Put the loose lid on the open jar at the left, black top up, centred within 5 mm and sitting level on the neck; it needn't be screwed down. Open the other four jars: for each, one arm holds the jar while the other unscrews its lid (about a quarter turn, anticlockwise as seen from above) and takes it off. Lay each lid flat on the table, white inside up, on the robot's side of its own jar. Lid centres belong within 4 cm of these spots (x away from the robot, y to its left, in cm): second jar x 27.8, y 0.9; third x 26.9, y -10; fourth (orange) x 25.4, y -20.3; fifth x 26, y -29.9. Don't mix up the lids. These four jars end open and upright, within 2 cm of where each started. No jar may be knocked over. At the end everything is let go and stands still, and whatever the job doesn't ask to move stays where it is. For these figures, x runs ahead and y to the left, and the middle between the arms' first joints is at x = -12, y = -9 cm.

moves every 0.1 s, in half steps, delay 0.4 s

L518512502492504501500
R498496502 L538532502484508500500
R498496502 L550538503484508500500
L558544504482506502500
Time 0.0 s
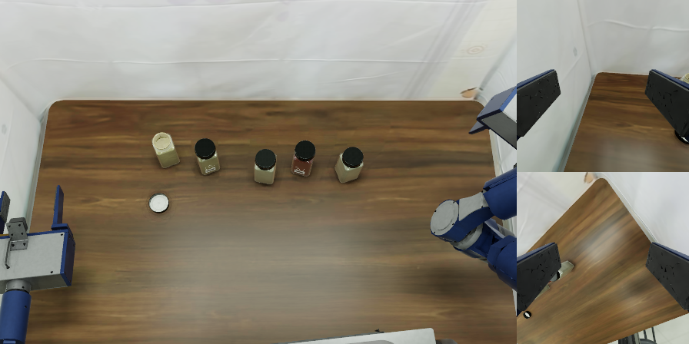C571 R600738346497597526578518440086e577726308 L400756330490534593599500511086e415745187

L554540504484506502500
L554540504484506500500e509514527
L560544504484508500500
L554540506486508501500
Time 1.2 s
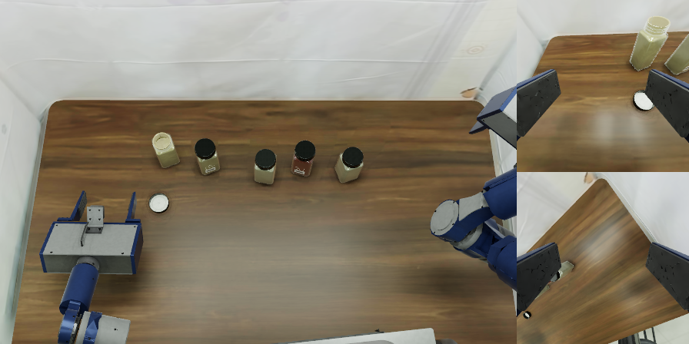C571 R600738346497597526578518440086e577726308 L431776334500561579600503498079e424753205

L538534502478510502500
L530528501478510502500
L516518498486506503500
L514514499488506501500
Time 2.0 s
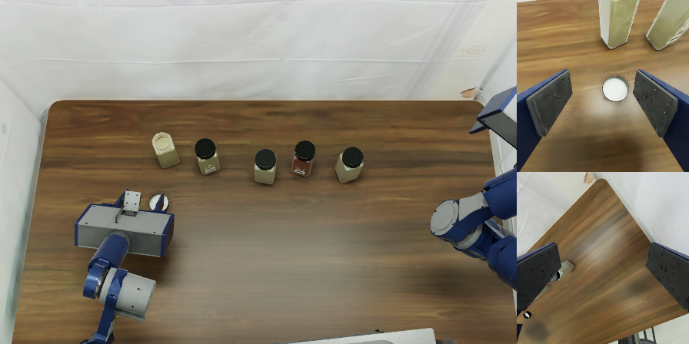C571 R600738346497597526578518440086e577726308 L445786336507578562599502487062e429756224

L508514497480510502500
L506514497482508502500
L504510496490504503500
L502510498
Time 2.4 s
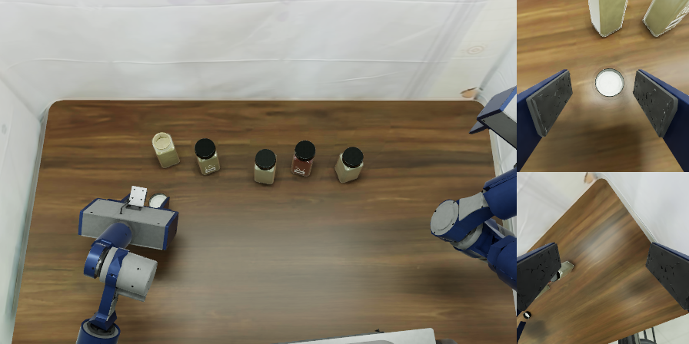C571 R600738346497597526578518440086e577726308 L447788336509585552598501481062e430756233

L502516496
L502516496
L502516496
L503512494
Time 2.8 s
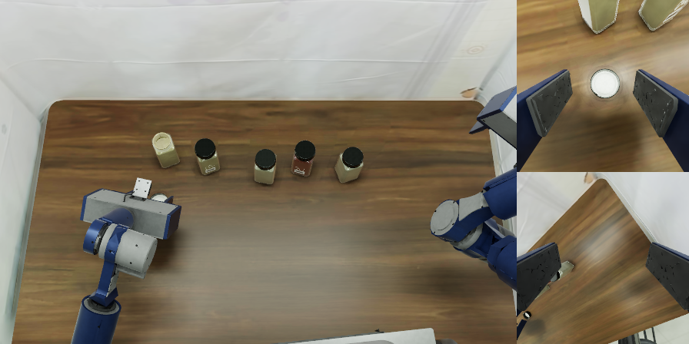C571 R600738346497597526578518440086e577726308 L448789337510589544597500477062e431755241

L501508494
L499508494
L499508494
L499508494
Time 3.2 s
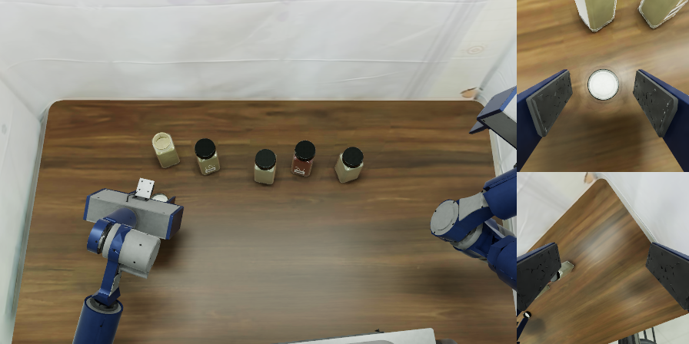C571 R600738346497597526578518440086e577726308 L449791337510589544597500477062e431755241

L499508494
L500504496
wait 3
L500514502
L500526504
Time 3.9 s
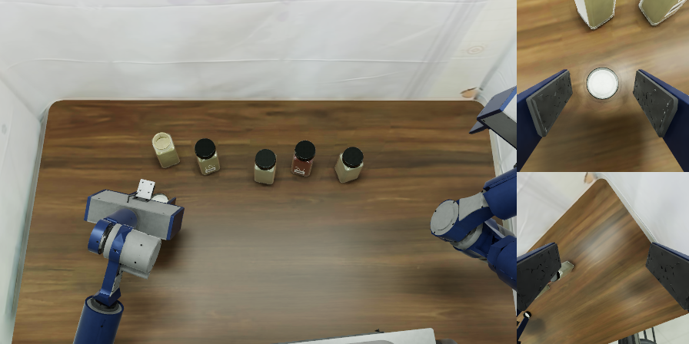C571 R600738346497597526578518440086e577726308 L449792337510589544597500477061e431755240

L502526504
L501524506
L501518506
L501512506
L500506502500500500460
L500502500500500500460
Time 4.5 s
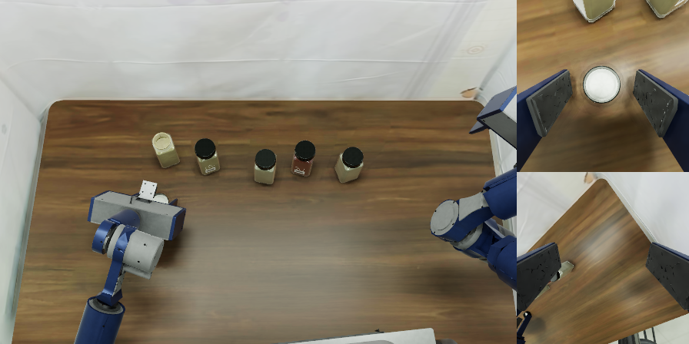C571 R600738346497597526578518440086e577726308 L449796337510590543597500477061e431756240

L500500500500500500460
L500500500500500500460
L500500500500500500460
L500494500
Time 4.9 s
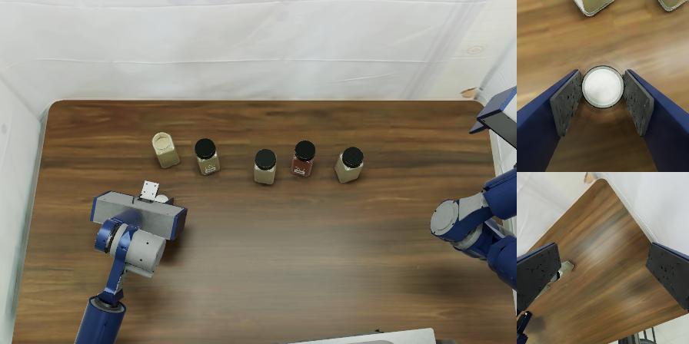C571 R600738346497597526578518440086e577726308 L450799338510590543597500477040e430756239

L500488500
L504482500509496491490
L506476503518492482490
L515470495523490476490
L523462496525488474490
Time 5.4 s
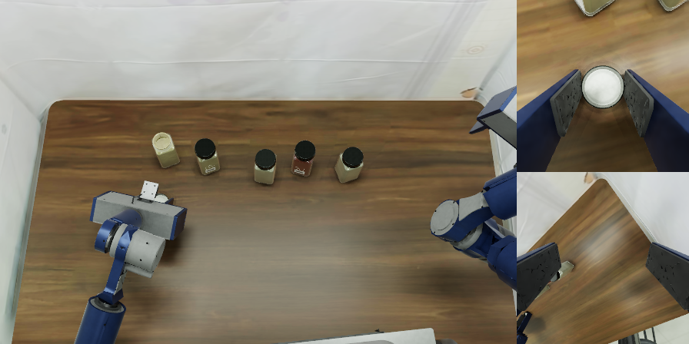C571 R600738346497597526578518440086e577726308 L449799338510590543597500477040e430756238

L527464493525488474490
L531464493525488474490
L533468491525488474490
L533466489525488474490
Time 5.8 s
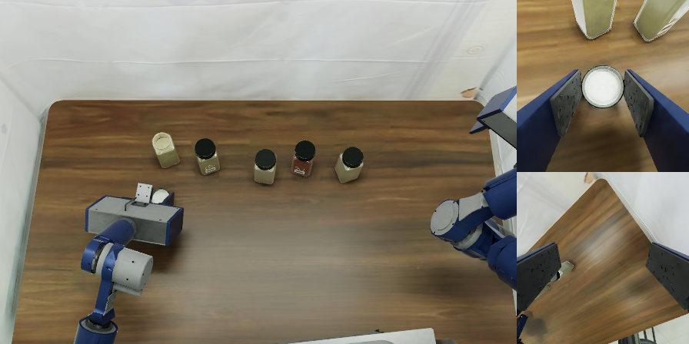C571 R600738346497597526578518440086e577726308 L452792339519581556598490482040e431756229

L533468487525488474490
L533466489525486474490
L533468487525486474490
L533466487525488474490
